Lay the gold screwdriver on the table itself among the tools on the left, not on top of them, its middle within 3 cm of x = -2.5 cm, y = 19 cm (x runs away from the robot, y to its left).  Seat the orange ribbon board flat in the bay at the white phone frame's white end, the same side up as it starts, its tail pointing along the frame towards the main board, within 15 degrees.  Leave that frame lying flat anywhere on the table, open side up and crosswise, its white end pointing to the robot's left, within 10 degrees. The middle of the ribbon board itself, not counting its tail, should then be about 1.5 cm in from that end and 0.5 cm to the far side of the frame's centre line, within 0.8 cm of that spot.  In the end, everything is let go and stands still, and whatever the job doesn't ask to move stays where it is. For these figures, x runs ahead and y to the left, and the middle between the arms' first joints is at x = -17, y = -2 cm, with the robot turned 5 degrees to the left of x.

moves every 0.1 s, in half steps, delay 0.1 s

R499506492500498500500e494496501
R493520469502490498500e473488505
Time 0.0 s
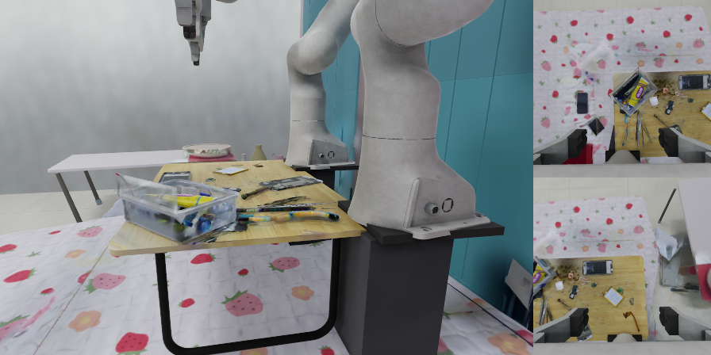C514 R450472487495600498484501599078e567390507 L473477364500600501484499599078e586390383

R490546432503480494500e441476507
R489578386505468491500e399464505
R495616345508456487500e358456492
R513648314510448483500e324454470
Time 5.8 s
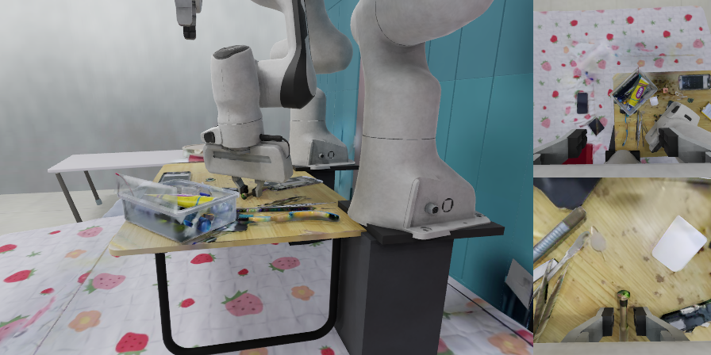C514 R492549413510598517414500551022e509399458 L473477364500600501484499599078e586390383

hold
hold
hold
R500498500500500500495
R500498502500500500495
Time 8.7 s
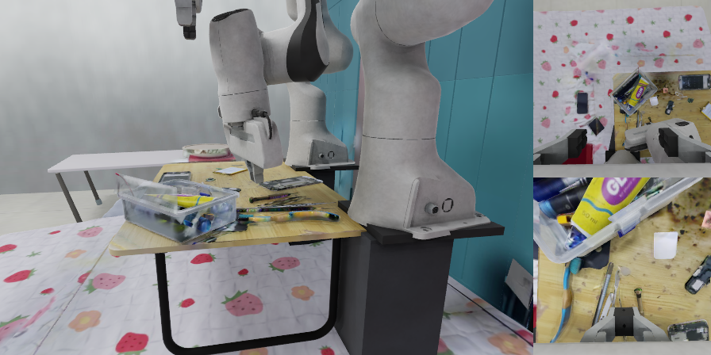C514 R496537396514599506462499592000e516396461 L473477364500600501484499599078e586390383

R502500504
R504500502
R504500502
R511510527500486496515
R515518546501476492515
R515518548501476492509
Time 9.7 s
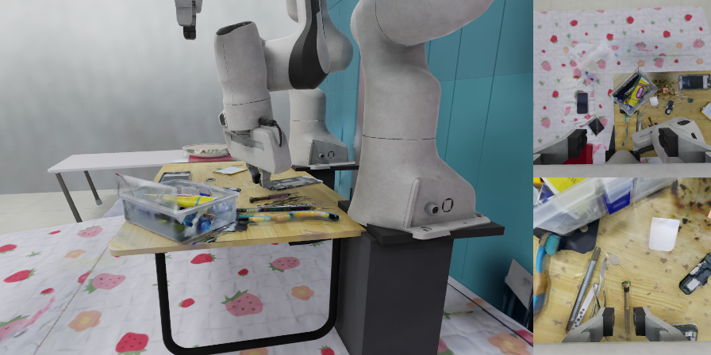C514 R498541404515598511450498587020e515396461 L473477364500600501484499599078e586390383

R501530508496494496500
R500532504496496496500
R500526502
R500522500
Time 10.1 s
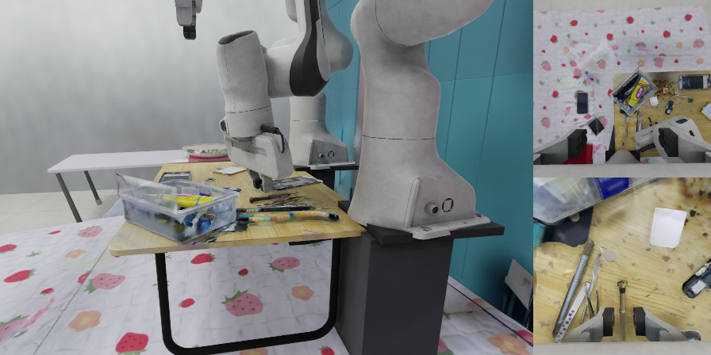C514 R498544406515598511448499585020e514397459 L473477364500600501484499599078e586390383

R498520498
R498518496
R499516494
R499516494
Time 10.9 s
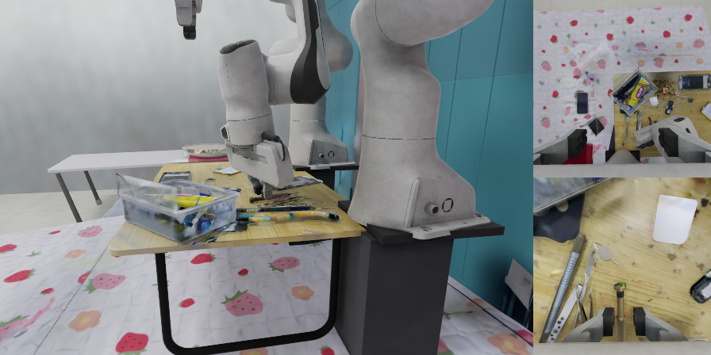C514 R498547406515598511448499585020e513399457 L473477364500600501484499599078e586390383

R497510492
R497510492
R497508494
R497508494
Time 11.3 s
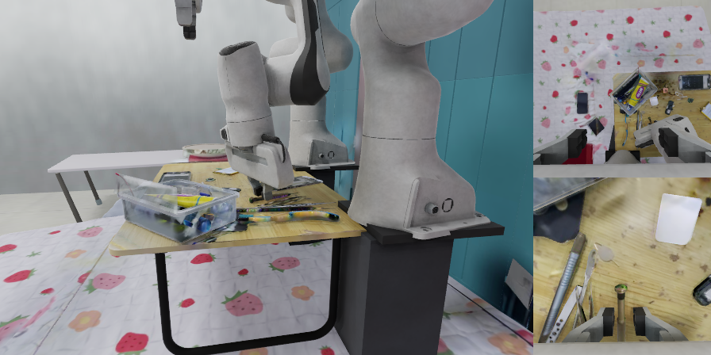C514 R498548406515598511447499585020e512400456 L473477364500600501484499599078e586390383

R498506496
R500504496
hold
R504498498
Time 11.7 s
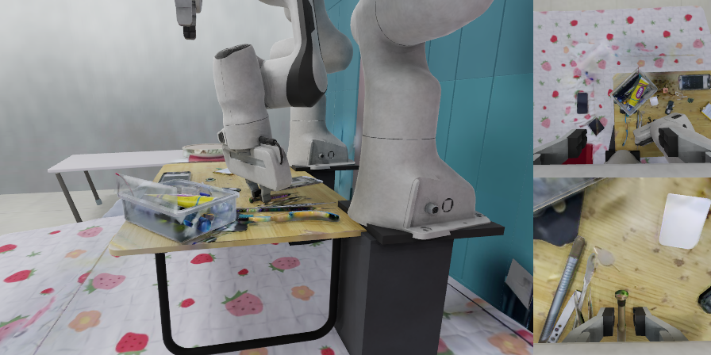C514 R498549405517598510447501585020e511401456 L473477364500600501484499599078e586390383

R502496500
hold
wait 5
R500496502500500502494
R500496502500500502494
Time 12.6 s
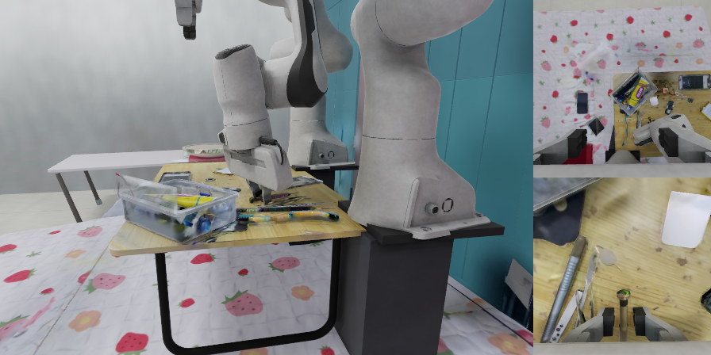C514 R498549405517598510447501585019e511401455 L473477364500600501484499599078e586390383

R500496502500500500490
R502498502502500500494
R502498502502500500495
R502498502502500500495
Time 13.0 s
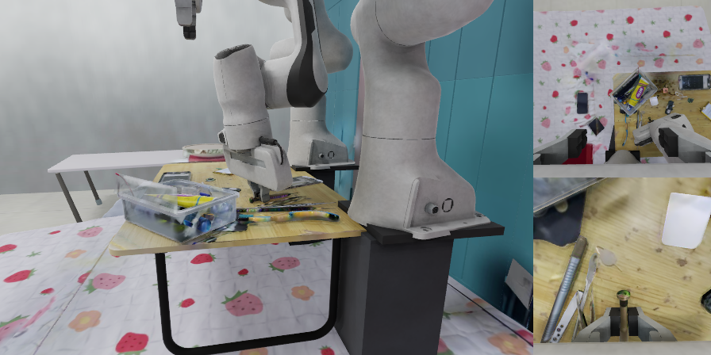C514 R498549405517598509447501585008e511401455 L473477364500600501484499599078e586390383

R502498502502500500495
R502498502502500500495
R502498502502500500504
R502498504
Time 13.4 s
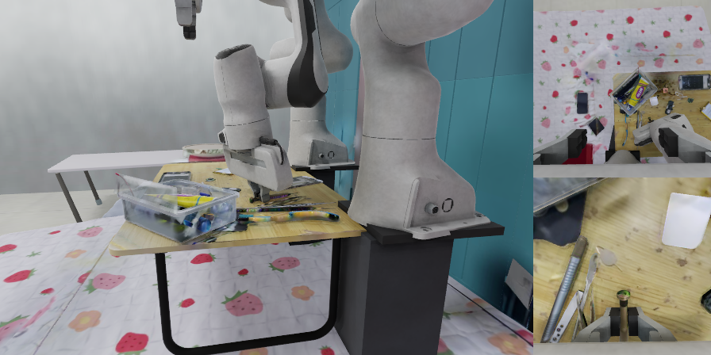C514 R498549405517598510447501585008e511401455 L473477364500600501484499599078e586390383

R502498504
R502498504
R502498502
R500498502
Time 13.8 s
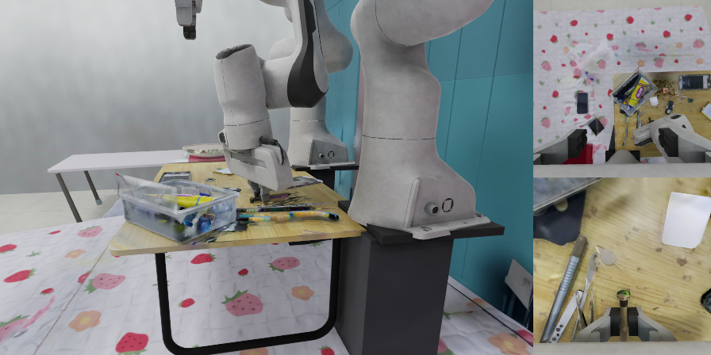C514 R498549405517598510447501585008e511401455 L473477364500600501484499599078e586390383

hold
hold
hold
hold
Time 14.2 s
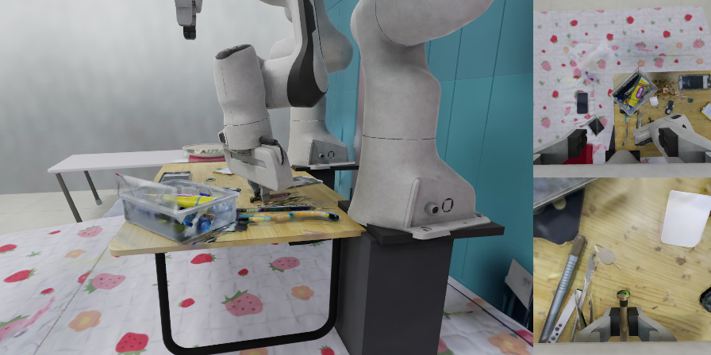C514 R498549406517598510447500585008e511400456 L473477364500600501484499599078e586390383

R500472498
R500446498
R502436484498508502500
R503438472498518502500
R509454459498532502500
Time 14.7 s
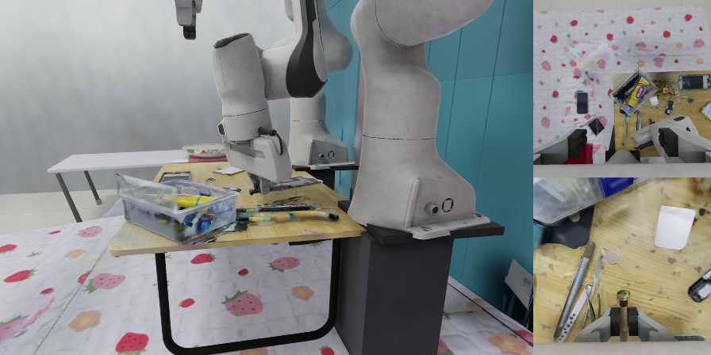C514 R498543404517598510449500586008e513398459 L473477364500600501484499599078e586390383

R512472449500542500500
R513490437500548498500
R510500427500552498500
R509510424500550498500
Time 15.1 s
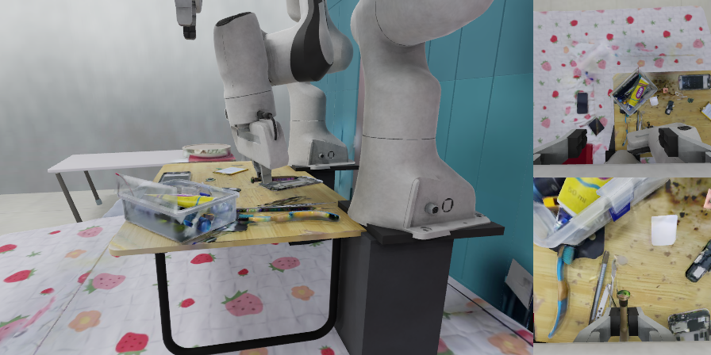C514 R500537398517598506468500595008e516395461 L473477364500600501484499599078e586390383

R506520428500544496500
R503530440500536496500
R500542450500522496500
R497548459500512496500
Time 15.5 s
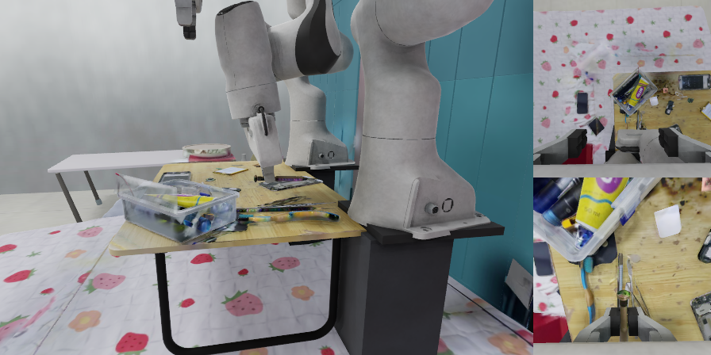C514 R502535389518598502489500599008e517396459 L473477364500600501484499599078e586390383

R496548463500506498500
R496546465
R498544466
R498542468
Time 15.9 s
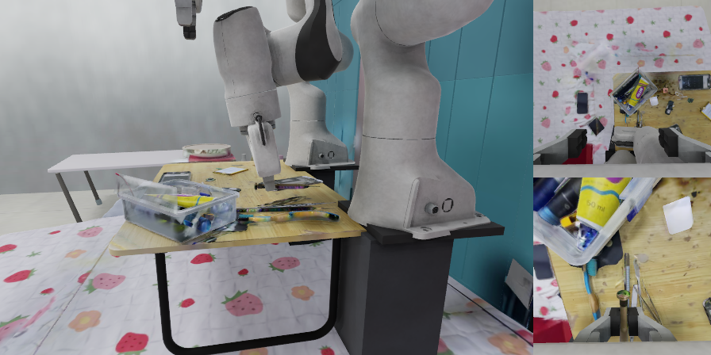C514 R502538387519598502491499600008e516399456 L473477364500600501484499599078e586390383

R498540468
R495538471
R495534475
R492532479
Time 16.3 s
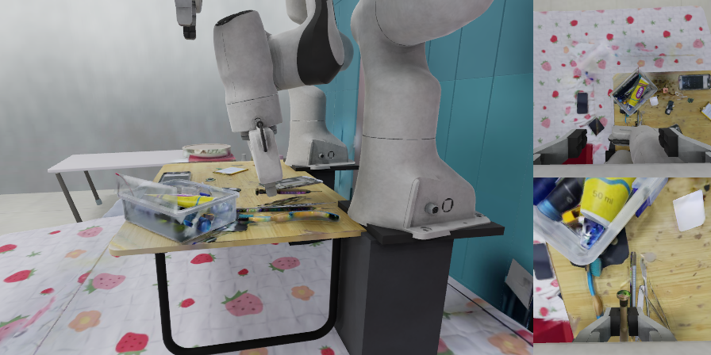C514 R502540385519598503491499600008e516401454 L473477364500600501484499599078e586390383

R494530481
R494528481
R494526483
R497520488
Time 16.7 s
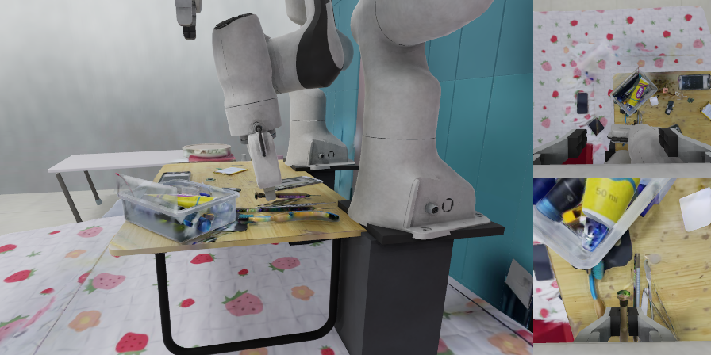C514 R502541383519598502492499600008e515402452 L473477364500600501484499599078e586390383

R499512494
hold
R500494500
R500490502
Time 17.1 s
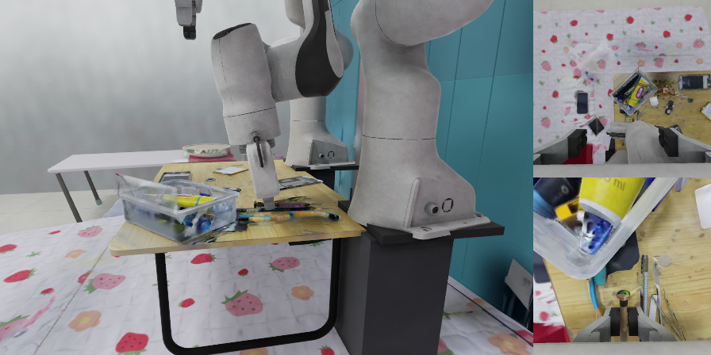C514 R502545382519598502493500600008e515404449 L473477364500600501484499599078e586390383

R500492502
R500492504
R502492504
R502492504
R502492504
R500492504
R502492504
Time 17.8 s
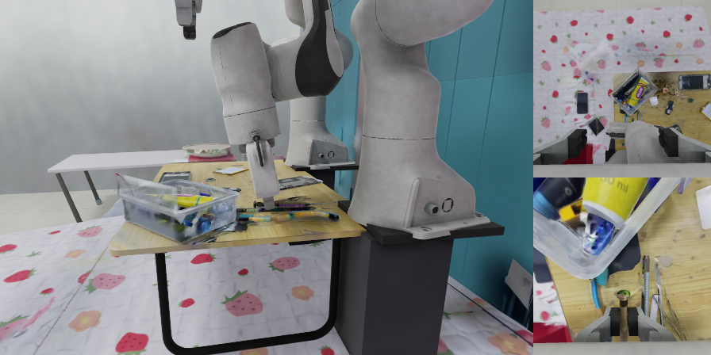C514 R501544381519598501493500600008e515404450 L473477364500600501484499599078e586390383

R501494506
R501496508
R501498508
R501500506
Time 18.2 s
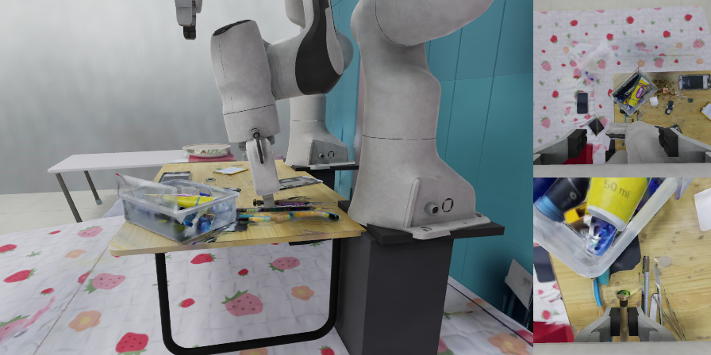C514 R501543381519598501493500600008e515404450 L473477364500600501484499599078e586390383

R502500504
hold
hold
hold
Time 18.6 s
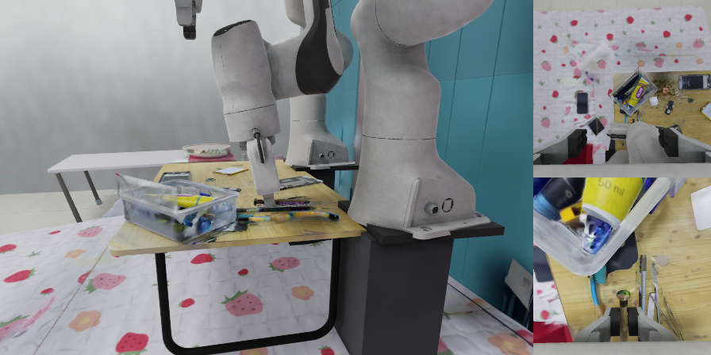C514 R502543382519598501492500600008e515403450 L473477364500600501484499599078e586390383

hold
R500508500
R500516500
R500522500
R500522498
R498526496
R499528494
R497530494
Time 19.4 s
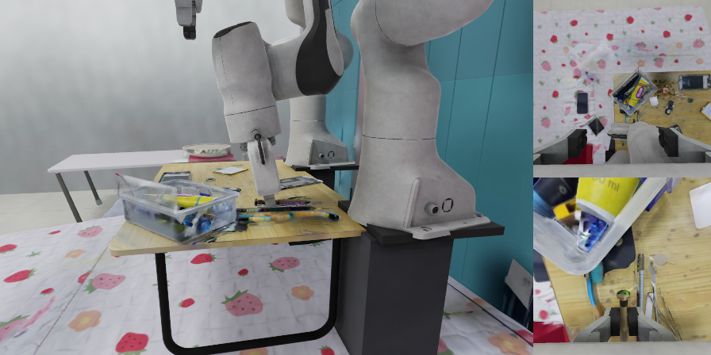C514 R502544383519598502492500600008e515404450 L473477364500600501484499599078e586390383

R497530492
R497532492
R497532490
R495532489
R495532487
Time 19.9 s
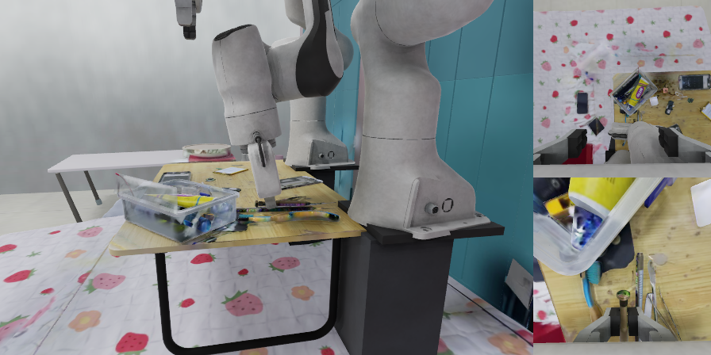C514 R502545384520598503492499600008e515404450 L473477364500600501484499599078e586390383

R495530487
R495528487
R496528485
R496526485
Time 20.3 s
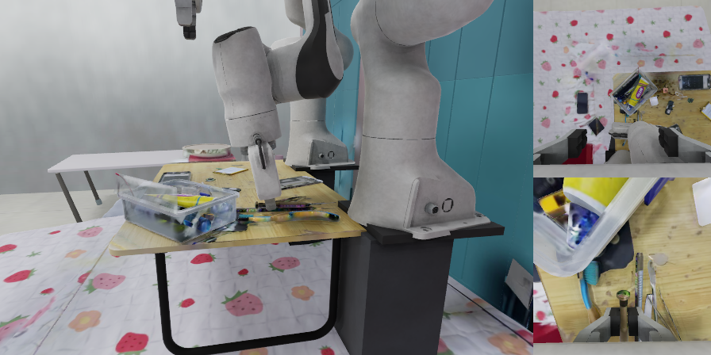C514 R502545384520598503492499600008e515404449 L473477364500600501484499599078e586390383

R496526485
R497524488
R497518488
R499510490
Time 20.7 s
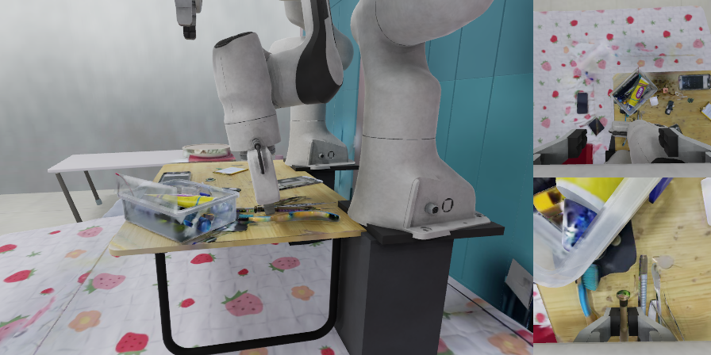C514 R502548383519598502492500600008e514406448 L473477364500600501484499599078e586390383

R501504494
hold
hold
hold
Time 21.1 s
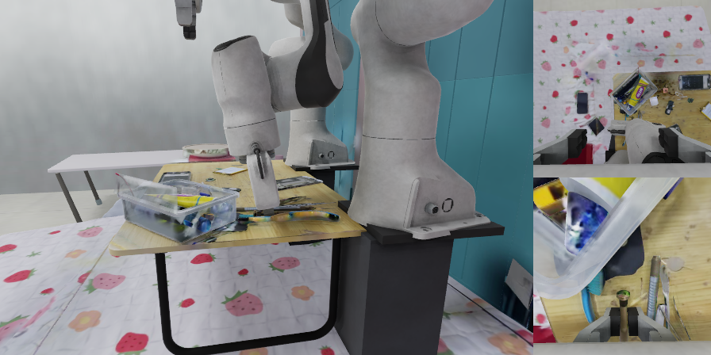C514 R501549382519598501492500600008e513407447 L473477364500600501484499599078e586390383

hold
R500498502500502498514
R500498502500502498507
hold
R500498504500500500495
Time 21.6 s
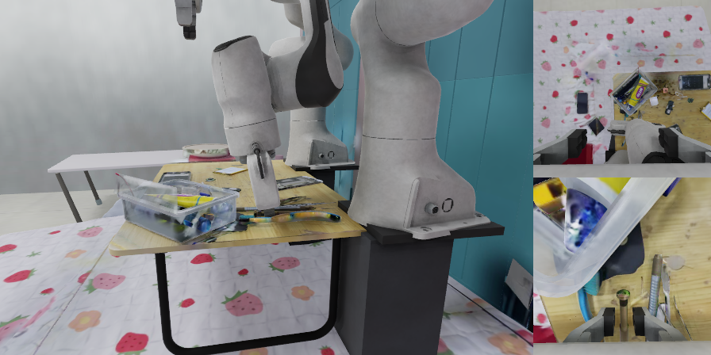C514 R502549382519598501493500600015e513407447 L473477364500600501484499599078e586390383

hold
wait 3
R498470504
R495442506
R488420517
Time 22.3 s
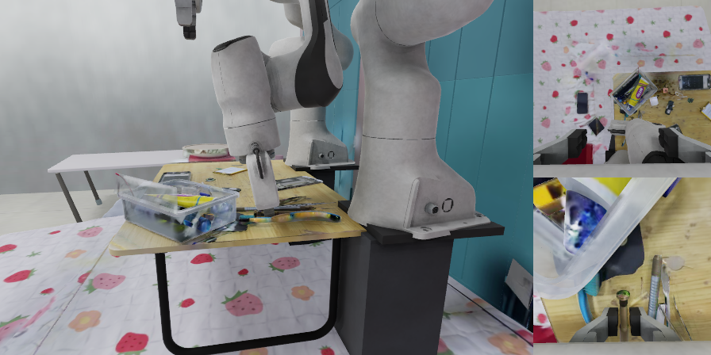C514 R501549382519598501493500600012e513406448 L473477364500600501484499599078e586390383

R485406528
R474410555
R465422577
R459436594
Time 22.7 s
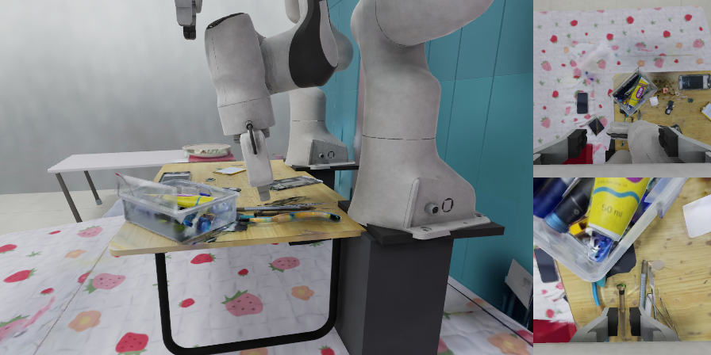C514 R499540383520598500493502600012e514401453 L473477364500600501484499599078e586390383

R459446600
R459450600
R461450598
R463448596
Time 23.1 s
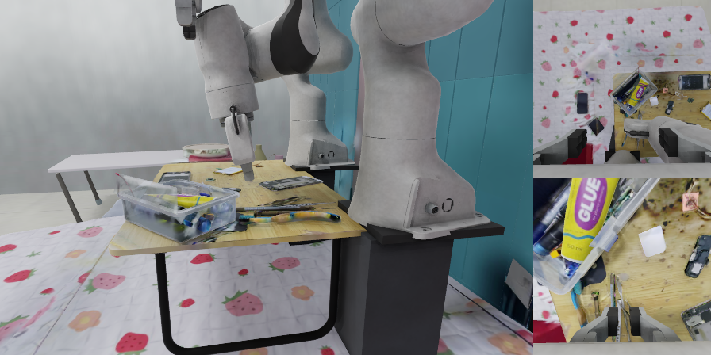C514 R491534395519598500493501600012e515395462 L473477364500600501484499599078e586390383

R463448594
R465446593
R465446593
R463446592
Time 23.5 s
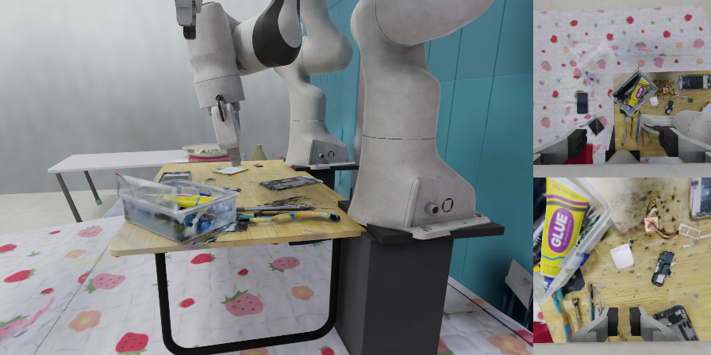C514 R485530407519598500493501600012e516391471 L473477364500600501484499599078e586390383

R463446592
R461446594 L496520520500498500500
R461446594504498504500 L492540539500494500500
R461446594503498506500 L487560559500492500492
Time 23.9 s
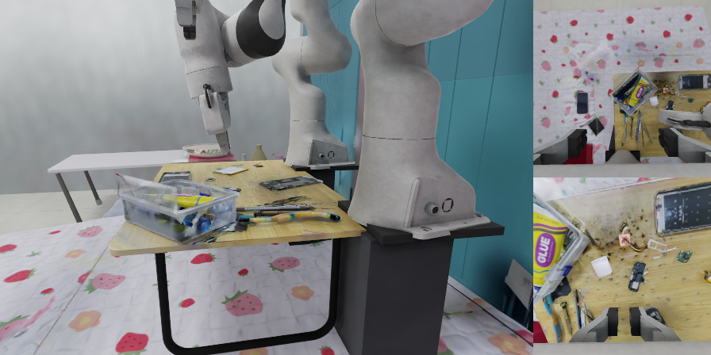C514 R478525419520598500494501600012e518388479 L473477365500600501483499599078e586390383

R463446592503496508500 L484574573500490500492
R463446592501496508500 L481580578502490498500
R465446593501496506500 L481580576502490498500
R465446593501498506500 L480578574504490498493
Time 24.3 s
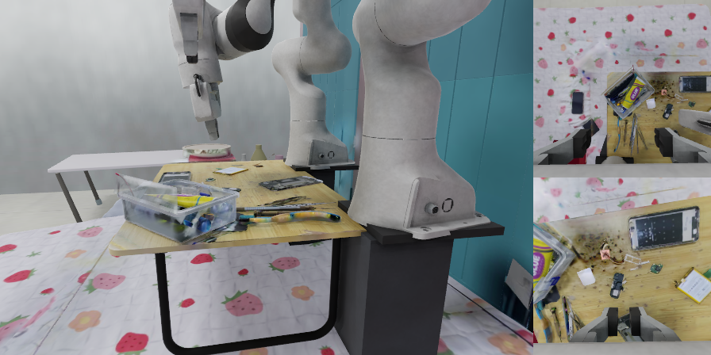C514 R470519431517599500494501600012e520385488 L472486374499600499480501598069e582389382

R463448592501498506500 L480578574504488498493
R464448590501498506500 L484576575504488498495
R466448591503498506500 L489574575502488498500
R466448589503498506500 L496572574502488498494
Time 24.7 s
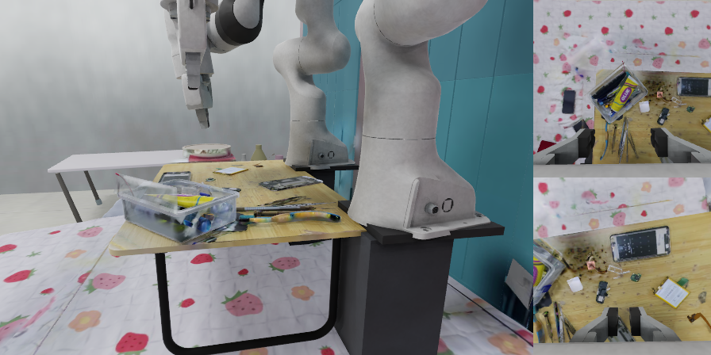C514 R463514443514599499494502600012e524384496 L470496384499600499476501597060e574386382

R466450589503498506500 L502570575502488498500
R466450589501498506500 L510566574504488498500
R466450589501498506500 L516564574504488498500
R468452589501498506500 L522560573504488500495
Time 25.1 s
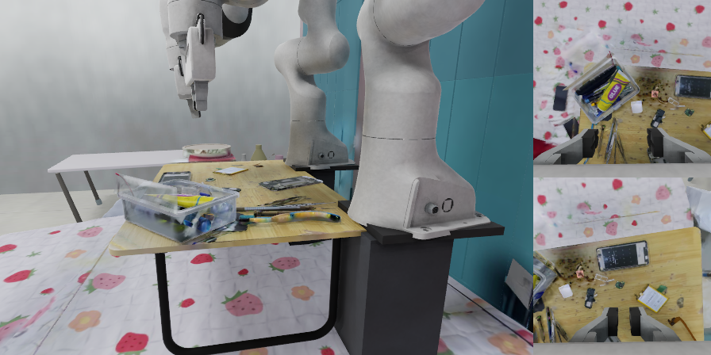C514 R455508454512599499494501600012e528383502 L470504394500600498472502596053e565384383

R468452587503498506500 L526558571504488500495
R466452587503498506500 L532556572504488500493
R464450587503498506500 L536554571504488500500
R462448586503498506500 L540552571504488498500
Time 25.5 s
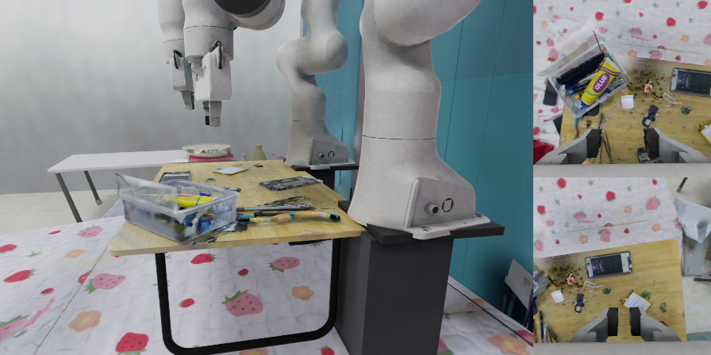C514 R449504466509600499494502600012e532383507 L474512403499600498467501595045e560384384

R460448586503498506500 L544552571504488498500
R460448584503498506500 L548550570504488498495
R460450584504498504500 L550548570502488500495
R460450584504498504500 L557546569502488500495
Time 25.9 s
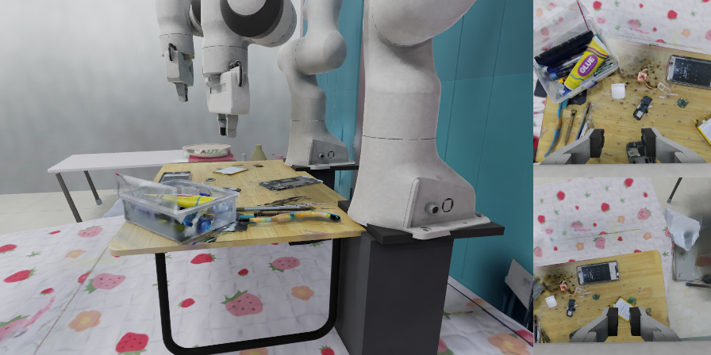C514 R442498477506600498494502600012e534384510 L480518413500600499463501593038e556384386

R460452586506498505500 L559546569504488498500
R460452586506498505500 L563544569504486498500
R460452586506500505500 L565544568504486498500
R460452586506500505500 L567542568504486498495
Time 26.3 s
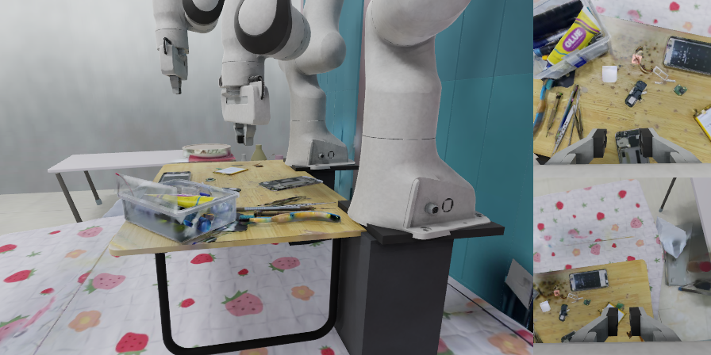C514 R434493489503600498493503600012e535384511 L489523423499600498459501591035e553384389

R460452586506500505500 L569542568504488498495
R475466564 L569542566504488498495
R487478541506498499500 L569542566504488498500
R500488520506498497500 L569542566502488498500
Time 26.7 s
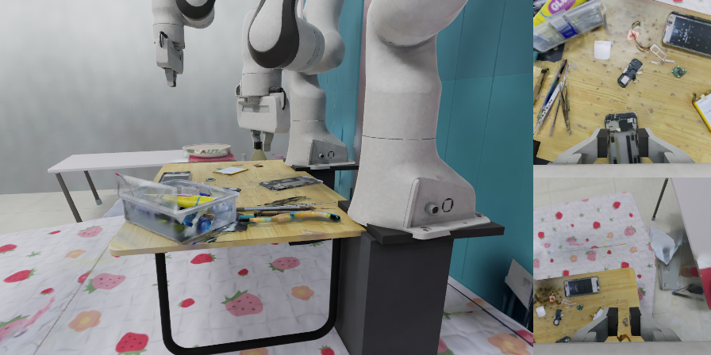C514 R428487499499600497494503600012e535384512 L498527432499600499454501589026e549384391

R505494513506498497500 L569542566502490498500
R505494511506498497500 L563540562504490496495
R503494510506498497500 L554536556507490495495
R503494508 L543532551507490493500
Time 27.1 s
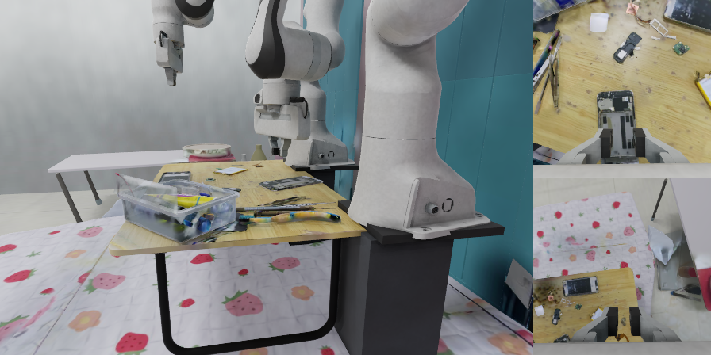C514 R428487500500600498493502600012e535384513 L508532441496600497450500587019e542386394

R501494506 L526524539505492493500
L522522537503494492500
L520518533503496494500
R501498494 L521518531502496496500
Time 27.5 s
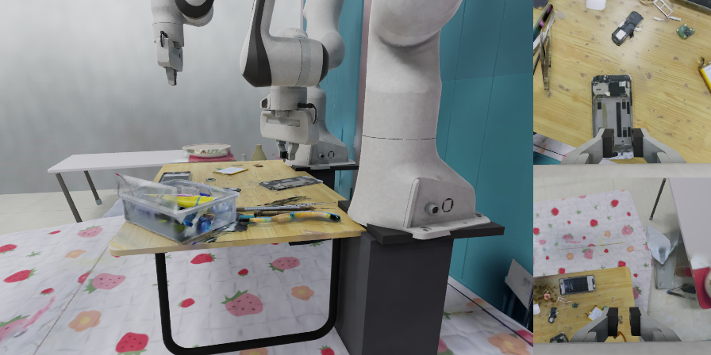C514 R428486502501600500492500600012e535384513 L513535445498600499447500585019e535387396

R503500494 L519516528
R502500496 L517516526
L515516526
L515516524
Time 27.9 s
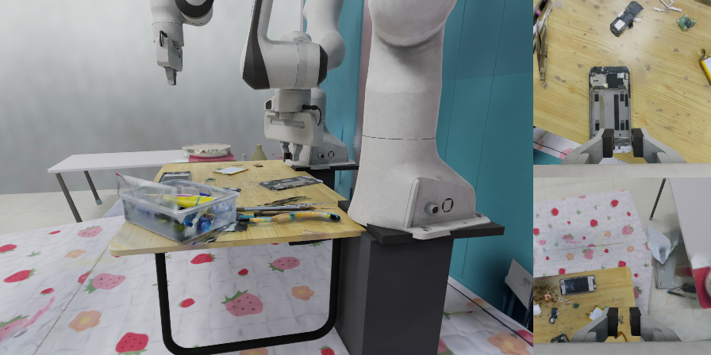C514 R428486501501600500492500600012e535384513 L516536448498600499446500584019e533388397

L515516524503498494500
L512516519503498494500
L506514515
L503512512
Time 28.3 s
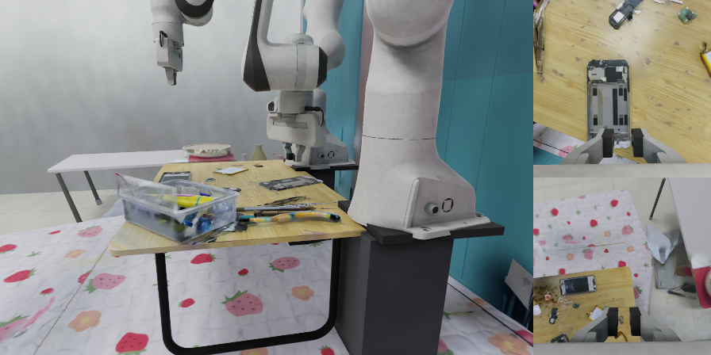C514 R428486501501600500493500600012e535384513 L517537450498600499446500584019e532389399

L503510512
L503510512
L503510512
L503510510
